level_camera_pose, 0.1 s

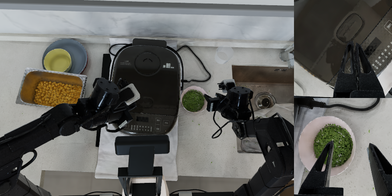R 259 891 248, -25 73 63, 97 20 15, 46. L -46 715 169, 55 76 35, 54 -1 -84, 0. Camera 993, 0 97 26, 100 0 0
R565723312475573563597520515046 L488679292555576535554499416000

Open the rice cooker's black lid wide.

R565729313475574563597521514035 L492687296551580531553499415000
